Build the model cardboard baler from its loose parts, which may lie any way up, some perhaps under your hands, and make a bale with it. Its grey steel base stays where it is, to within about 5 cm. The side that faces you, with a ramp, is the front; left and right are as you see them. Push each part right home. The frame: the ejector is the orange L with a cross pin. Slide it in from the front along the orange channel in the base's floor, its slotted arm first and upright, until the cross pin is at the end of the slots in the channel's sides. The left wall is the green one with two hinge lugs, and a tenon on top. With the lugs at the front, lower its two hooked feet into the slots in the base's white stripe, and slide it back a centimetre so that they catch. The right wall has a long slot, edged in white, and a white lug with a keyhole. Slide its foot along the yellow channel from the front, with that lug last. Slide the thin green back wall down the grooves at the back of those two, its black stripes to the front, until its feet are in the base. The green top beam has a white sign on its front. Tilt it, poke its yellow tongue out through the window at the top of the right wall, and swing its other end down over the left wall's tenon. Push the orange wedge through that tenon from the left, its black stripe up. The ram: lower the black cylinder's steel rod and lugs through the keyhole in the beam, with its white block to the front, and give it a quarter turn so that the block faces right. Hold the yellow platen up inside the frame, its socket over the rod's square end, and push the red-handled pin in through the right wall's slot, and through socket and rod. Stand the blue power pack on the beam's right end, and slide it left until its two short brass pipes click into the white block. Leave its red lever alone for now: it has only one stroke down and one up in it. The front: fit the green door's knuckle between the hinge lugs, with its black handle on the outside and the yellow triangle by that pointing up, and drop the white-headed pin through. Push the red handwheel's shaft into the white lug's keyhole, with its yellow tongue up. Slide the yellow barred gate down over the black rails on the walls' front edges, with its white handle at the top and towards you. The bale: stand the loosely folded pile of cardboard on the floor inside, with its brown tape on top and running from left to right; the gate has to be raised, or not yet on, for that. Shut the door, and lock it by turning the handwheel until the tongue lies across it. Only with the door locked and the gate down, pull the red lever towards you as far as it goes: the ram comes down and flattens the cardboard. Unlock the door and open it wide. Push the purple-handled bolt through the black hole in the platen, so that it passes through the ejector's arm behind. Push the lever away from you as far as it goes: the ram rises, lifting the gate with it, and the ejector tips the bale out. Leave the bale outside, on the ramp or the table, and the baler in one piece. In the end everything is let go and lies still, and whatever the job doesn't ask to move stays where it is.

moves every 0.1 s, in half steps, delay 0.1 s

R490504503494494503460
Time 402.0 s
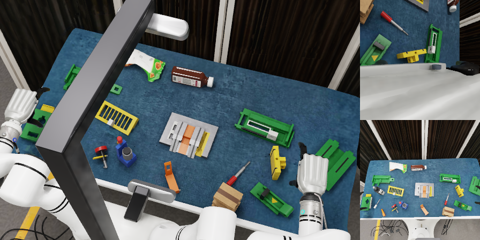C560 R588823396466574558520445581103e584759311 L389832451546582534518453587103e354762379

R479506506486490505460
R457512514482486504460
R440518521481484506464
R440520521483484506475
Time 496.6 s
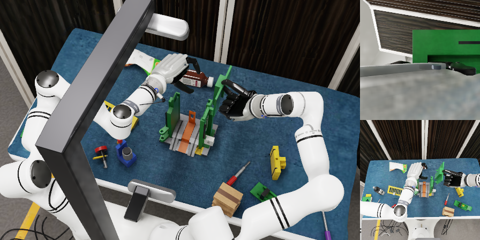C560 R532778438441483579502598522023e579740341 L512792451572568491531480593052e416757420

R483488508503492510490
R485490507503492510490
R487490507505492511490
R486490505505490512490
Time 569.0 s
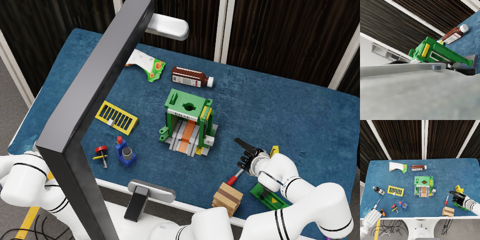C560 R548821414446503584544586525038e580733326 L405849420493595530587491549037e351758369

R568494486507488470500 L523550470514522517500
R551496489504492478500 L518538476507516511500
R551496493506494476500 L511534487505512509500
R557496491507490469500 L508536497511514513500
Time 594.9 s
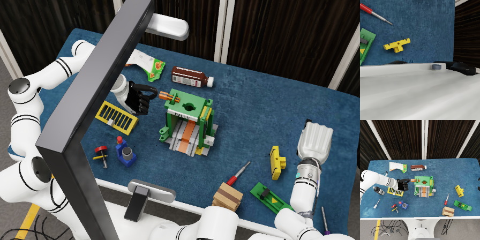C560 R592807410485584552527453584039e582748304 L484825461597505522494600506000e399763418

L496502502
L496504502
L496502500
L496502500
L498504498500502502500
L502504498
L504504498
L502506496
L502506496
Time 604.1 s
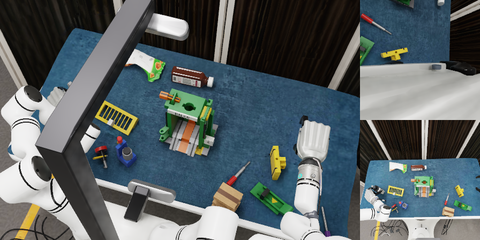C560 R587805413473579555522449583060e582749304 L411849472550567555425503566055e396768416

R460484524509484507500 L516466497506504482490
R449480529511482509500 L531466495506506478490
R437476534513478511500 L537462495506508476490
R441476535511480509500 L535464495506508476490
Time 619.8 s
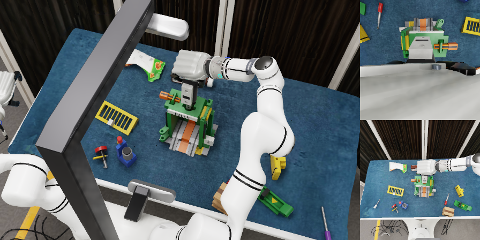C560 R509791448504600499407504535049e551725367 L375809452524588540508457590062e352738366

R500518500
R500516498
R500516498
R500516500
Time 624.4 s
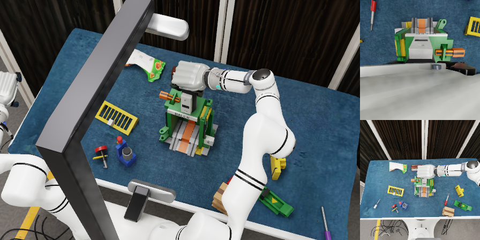C560 R509803449503600499407503535052e553731370 L374811453511590542509457590063e352743368

R502466500 L563540514503484516500
R502462502 L569540512501486510500
R502460502 L571542511499488508500
R502476502 L545526508500492502500
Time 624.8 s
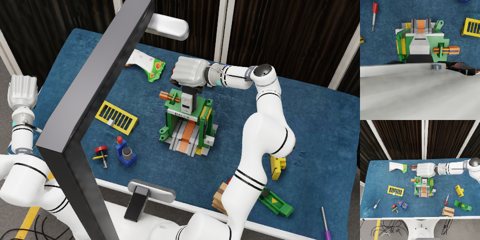C560 R508797448502600499407502536052e553728368 L384819455491590543506458590063e354765376

R523478492504506500500 L545522512496492500500
R544476482506512505500 L551522517491488505500
R556470479507516509500 L576528521490488501500
R537482487503510506500 L549516515494492499500
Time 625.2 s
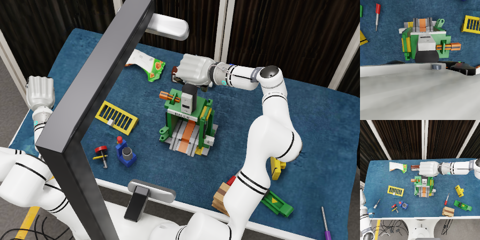C560 R513792446500600502408499539052e555724363 L394825458485591537502462593063e362779385

R544492484503510506500 L542504520488496497500
R557496475507510509500 L540494528480496498500
R575498469507514511500 L561490536478498494500
R550500479503510508500 L540492524486500495500
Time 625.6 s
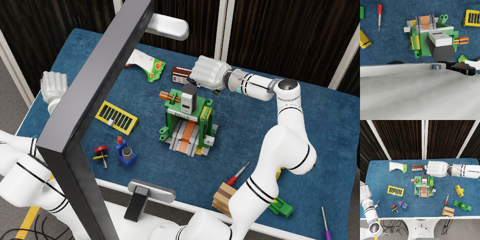C560 R522790443495600507411493545052e562723356 L403826462484595526498473596063e371783395

R546504476503510506500 L540486520486504497500
R555506471507512509500 L546484520480506498500
R573512467507516511500 L566474528480510494500
R548508476503510508500 L542482520488506495500
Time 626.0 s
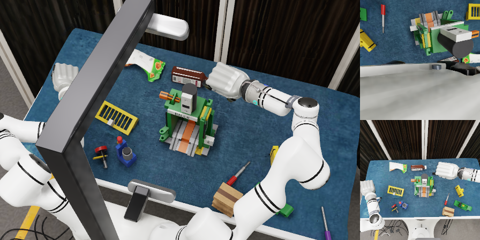C560 R533791438490599512415486551052e568724349 L412825466486598514501486599063e377779402

R544512476503510508500 L543480514488508497500
R551516471507514509500 L553482511482512498500
R570528464505520511500 L573474517482516494500
R542518476503512508500 L545482512490510495500
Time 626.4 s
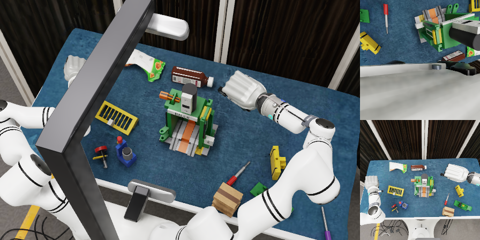C560 R543793433486598517421479557052e573726342 L422822468488599503508498600063e381773408

R538522477503514508500 L547484508490512495500
R541530474507518511500 L560484504484514497500
R553544465505522512500 L580476507482518494500
R532528477501514510500 L550482507490512495500e521490512
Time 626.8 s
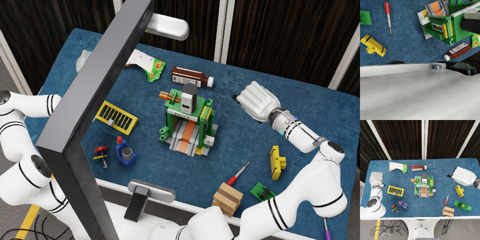C560 R552798428483596524429472564052e577730336 L433819469490599494517508598063e385768412

R522524480501514510500 L546486502492512495500e517494510
R524528480505518511500 L558488497486516495500
R533542473503524512500 L581482497485520493500
R520526484501516508500 L550484501493512493500
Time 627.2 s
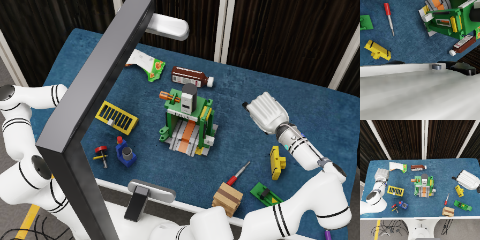C560 R558803424480594529438465571052e580735332 L443817469492599486528516595063e390765415

R517522486501516508500 L549488496491512493500
R521522486503520508500 L559488493486516495500
R526532478501524512500 L581480493487520491500
R515520485501516508500 L551486497493512493500
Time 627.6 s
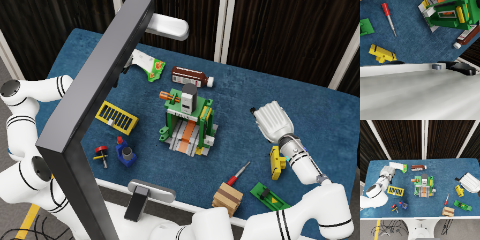C560 R563808421480592534450461577053e582739327 L455814469494598479538522590063e395762417

R515516487501516508500 L549488494493514493500
R521514488501520508500 L561490490489518493500
R528520482501524512500 L580484487487522489500
R530516483501526512500 L578484485487522489500
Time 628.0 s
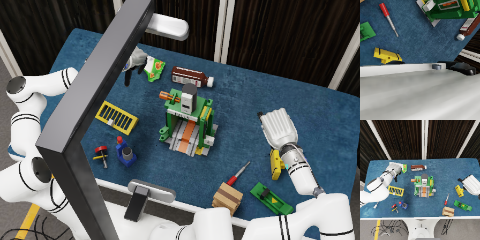C560 R567811419480590538463457582053e583742323 L465812467495596473549526583063e400760419

R532512483501526512500 L576486485487522489500
R530508485501524510500 L574486485487520489500
R536504483501524510500 L572486483487520487500
R538498481501526512500 L576486479487524485500
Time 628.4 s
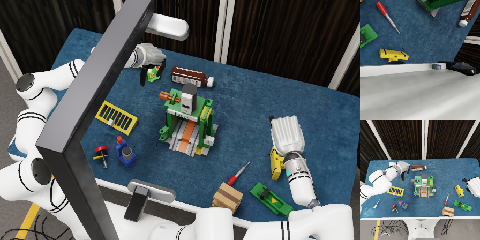C560 R574813416481589542480454587053e584745319 L479810465496594465563529572063e406759420

R536496483501524510500 L566488480489520485500
R540492484501526512500 L566488478490520483500
R548486482501530512500 L568488476490524483500
R537488485501524508500 L556490481489518485500
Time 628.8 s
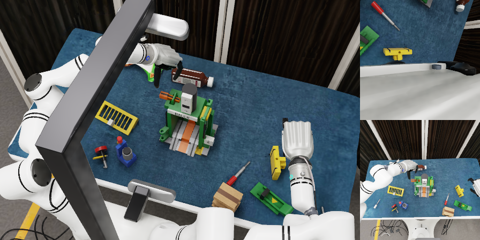C560 R582812413482587546500453588053e583745315 L492808461499591459576527559063e411760420

R535486487501522508500 L554490479490520481500
R541482486501528512500 L559490475490526477500
R539480488501528510500 L557492471490526473500
R525484492503522510500 L544496476492522473500
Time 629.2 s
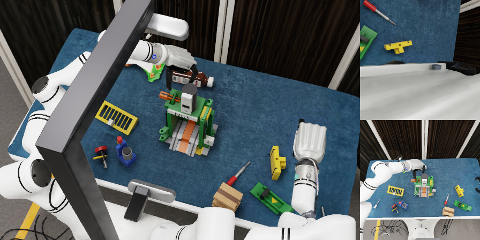C560 R590809411485585550519453586053e583743313 L503806457503589454588520543063e415764420

R508492497501512506500 L526514476494514481500
R502498496 L514524477495506489500
L508522481
L507518485
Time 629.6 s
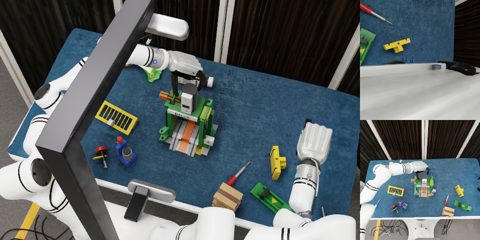C560 R592807410486584552528453584053e582743313 L507809453508587451593511535063e416770418

L505518486
L503518488
L501514490
L501508494
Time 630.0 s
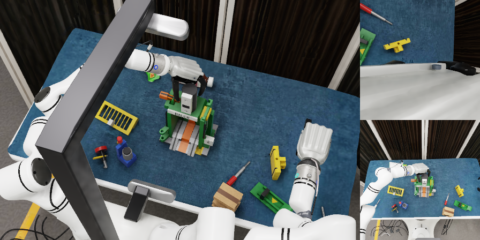C560 R592807410486584552528453584053e582742313 L508812451509587451593511535063e415773418

L501510494
L501516490
L501520488
L497518488
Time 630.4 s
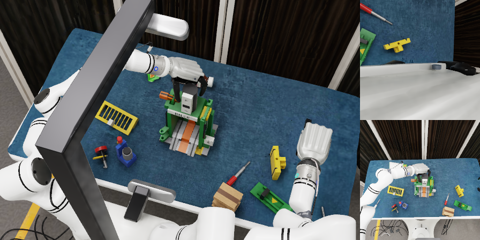C560 R592807410486584552528453584053e582742313 L509813450511587451593508535063e414774417

L493518489497502506460
L493518489497502506460
L493518489497502506481
L493518489497502506485
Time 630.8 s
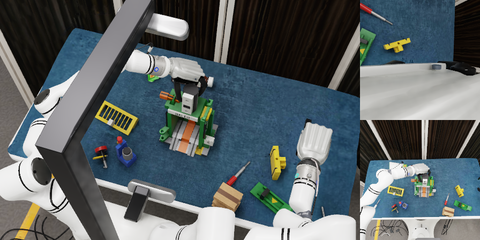C560 R592807410486584552528453584053e582742313 L510813450511587451593508536045e414774417

L493518489497504506485
L493518489499504506485
L493518489497502506490
L491518489497502506490
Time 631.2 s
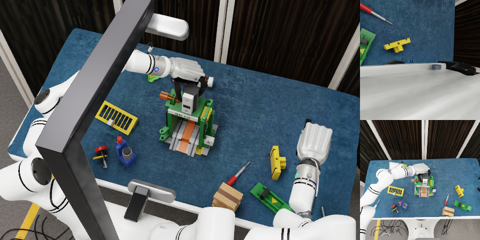C560 R592807410486584552528453584053e582742313 L510813450511587452593508535045e414774417

L491518491497502506490
L493518491497502506490
L493518489497502506490
L493518489497502506490
L491518489497502506490
L491518489497502506490
L493518489497490506490
L493518489497480506490
L491518489501476506490
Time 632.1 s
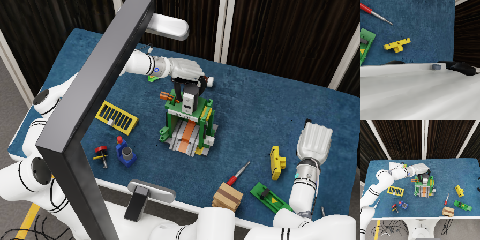C560 R592807410486584552528453584053e582742313 L510813450515586451591508542045e413775417

L500500500500500500490
L500500500500500500490
L498500502494490499490
hold
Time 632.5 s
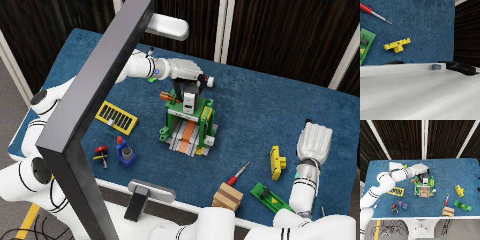C560 R592807410486584552528453584053e582742313 L509813450519585451587508548045e412775417

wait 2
L500502496
L500506496
L500506498
L500506498
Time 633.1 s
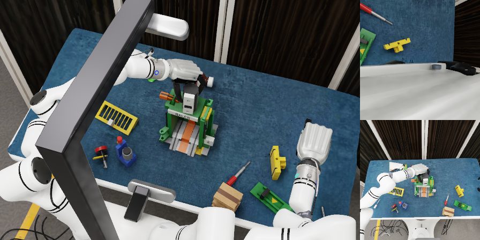C560 R592807410486584552528453584053e582742313 L509813450519586452587508549045e411775417

L500500500
hold
L498500500
hold
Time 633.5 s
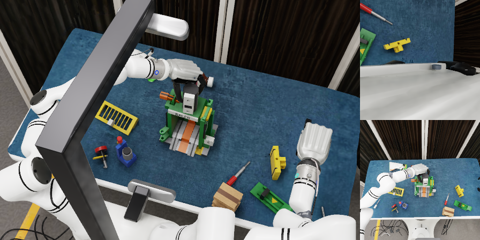C560 R592807410486584552528453584053e582742313 L509813450519586452587508549045e411775417

hold
L500500500500488500490
L498500500500476500490
L498500498502476500490
L500500500500500500490
L500500500500500500490
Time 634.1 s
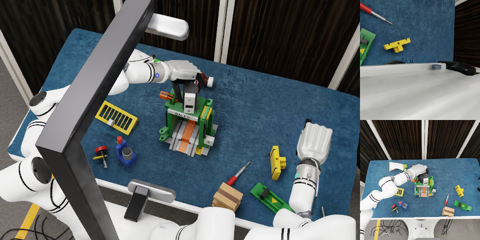C560 R592807410486584552528453584053e582742313 L509813451524586455581508559045e410776416

L500500500496492498490
hold
hold
hold
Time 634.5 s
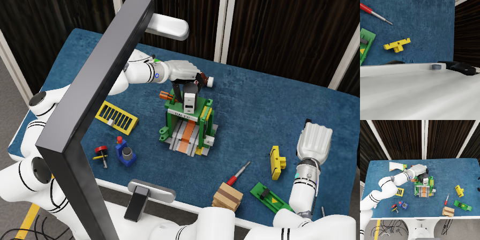C560 R592807410486584552528453584053e582742313 L509813451525585455580508560045e410776416

L500502500
L500506500
L500506500
L500500500
hold
L498500500
L498498500
L496496500
L498496500
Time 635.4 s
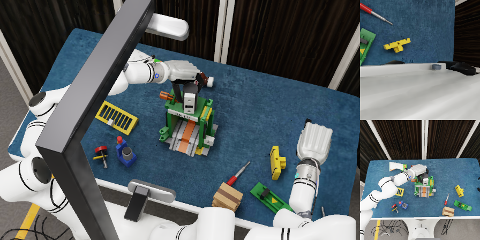C560 R592807410486584552528453584053e582742313 L509813451525585455580508560045e410777416

hold
hold
L500496500500488498490
L498496500500476498490
L498498496502472500490
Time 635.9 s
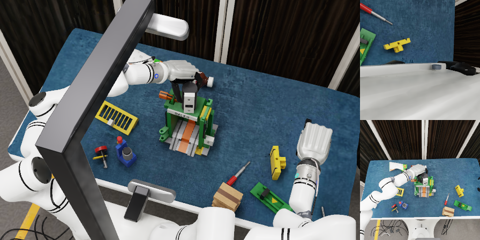C560 R592807410486584552528453584053e582742313 L508813451529585456575508565045e410777416

L500498496502472500490
L500498496502474500490
L500498496502474500490
L500498496502472502490
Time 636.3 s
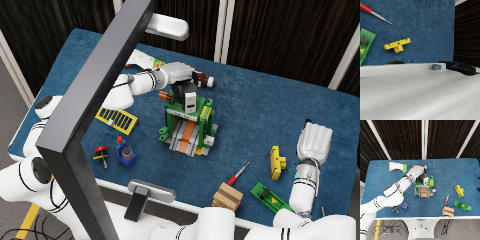C560 R592807410486584552528453584053e582742313 L508813451538585463560508580045e414780415

L500498498502472502490
L500498496502472500490
L500498496502472500490
L500498496502472502490
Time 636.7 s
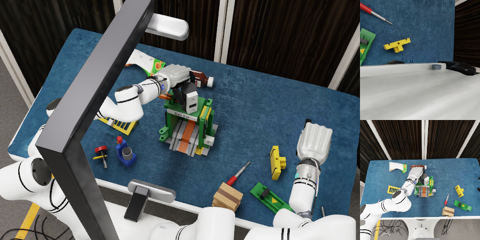C560 R592807410486584552528453584053e582742313 L507813451545585472542508590045e422781414

L500498498500470502490e544484498
L500498498500470500490e544480498
L498498498502472502490
L498498498502472502490
